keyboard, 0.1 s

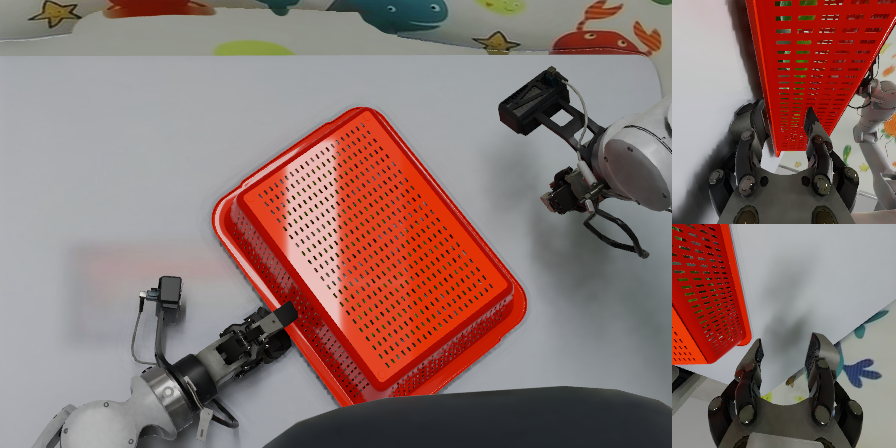R 265 911 263, -11 98 14, 79 0 62, 60. L -63 989 120, 76 30 58, 23 -96 18, 50. Camera 1026, 0 97 23, 100 0 0

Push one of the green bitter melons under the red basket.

L> a6 s4
